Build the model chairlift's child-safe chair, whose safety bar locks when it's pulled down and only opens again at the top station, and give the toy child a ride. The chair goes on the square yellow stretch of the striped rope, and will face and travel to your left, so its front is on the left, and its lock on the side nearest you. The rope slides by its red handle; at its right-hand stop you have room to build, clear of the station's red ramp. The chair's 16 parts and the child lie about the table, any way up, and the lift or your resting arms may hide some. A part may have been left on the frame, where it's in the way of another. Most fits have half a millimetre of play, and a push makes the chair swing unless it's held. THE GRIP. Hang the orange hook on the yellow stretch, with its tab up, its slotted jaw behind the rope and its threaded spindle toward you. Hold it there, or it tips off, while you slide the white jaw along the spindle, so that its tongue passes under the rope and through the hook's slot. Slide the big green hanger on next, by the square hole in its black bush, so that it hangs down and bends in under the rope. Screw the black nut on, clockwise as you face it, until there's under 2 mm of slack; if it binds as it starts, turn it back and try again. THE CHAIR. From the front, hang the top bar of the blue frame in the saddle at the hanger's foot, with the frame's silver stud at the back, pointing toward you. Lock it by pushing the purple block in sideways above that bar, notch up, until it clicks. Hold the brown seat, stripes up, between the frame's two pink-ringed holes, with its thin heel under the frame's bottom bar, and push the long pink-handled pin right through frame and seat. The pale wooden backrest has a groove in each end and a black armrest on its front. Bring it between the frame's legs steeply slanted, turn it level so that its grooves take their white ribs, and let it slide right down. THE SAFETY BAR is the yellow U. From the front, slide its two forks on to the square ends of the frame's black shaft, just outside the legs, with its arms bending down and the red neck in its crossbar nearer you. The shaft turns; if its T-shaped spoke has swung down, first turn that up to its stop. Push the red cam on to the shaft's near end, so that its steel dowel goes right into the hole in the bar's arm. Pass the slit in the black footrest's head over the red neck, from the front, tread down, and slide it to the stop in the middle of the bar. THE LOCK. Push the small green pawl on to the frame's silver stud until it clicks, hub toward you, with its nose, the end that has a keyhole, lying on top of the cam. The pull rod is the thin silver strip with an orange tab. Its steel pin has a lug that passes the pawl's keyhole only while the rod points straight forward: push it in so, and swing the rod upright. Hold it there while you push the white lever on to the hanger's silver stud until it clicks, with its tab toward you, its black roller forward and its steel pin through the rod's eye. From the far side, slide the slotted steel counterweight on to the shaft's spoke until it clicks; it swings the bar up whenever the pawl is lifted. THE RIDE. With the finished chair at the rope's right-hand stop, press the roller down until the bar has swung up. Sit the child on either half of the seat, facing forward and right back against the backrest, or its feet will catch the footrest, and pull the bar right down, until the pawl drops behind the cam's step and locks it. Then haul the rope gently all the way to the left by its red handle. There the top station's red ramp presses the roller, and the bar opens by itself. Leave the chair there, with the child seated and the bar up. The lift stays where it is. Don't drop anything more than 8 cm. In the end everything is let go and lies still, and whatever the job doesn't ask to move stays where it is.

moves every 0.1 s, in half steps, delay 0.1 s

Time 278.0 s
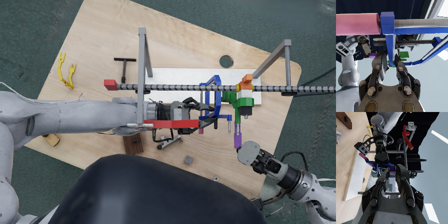C581 R543703262414500552500400499016e603658164 L534715284599483499500496600014e409676274

R503498503
R501496504
R501496504
R501496504
R501496504
R501496504
R501496504
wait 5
L506500498
L509500496498498499490
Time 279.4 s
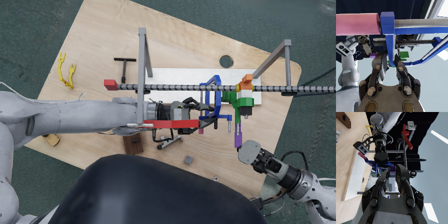C581 R543703262415500552500400499016e603658164 L534715284599483499500496600014e410676274

L513500495497496497490
L513500495496496499490
L510500497
L506500498
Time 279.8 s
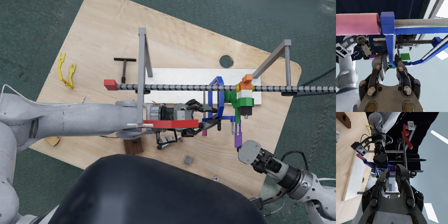C581 R543703262415500552500400499016e603658164 L537715283598482502498499600014e411677273

L506500498
L504502501
L504502501
L504500501
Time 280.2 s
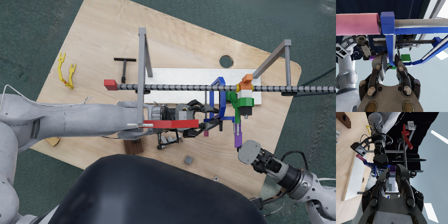C581 R543703262415500552500400499016e603658164 L537715283598482502498499600014e412678273

L506500500
L506502500
L509502502
L511502501
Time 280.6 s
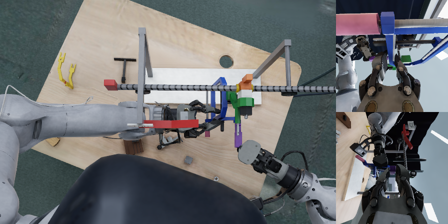C581 R543703262415500552500400499016e603658164 L539715283598482502498499600014e413678273

L509500502
L509500502
L511502503
L511500501
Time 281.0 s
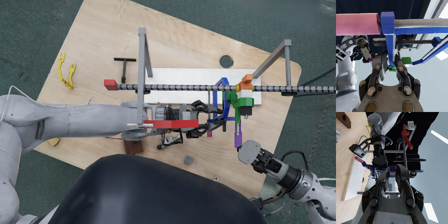C581 R543703262415500552500400499016e603658164 L540716283598482502498499600014e414679273

L505500503
hold
hold
hold
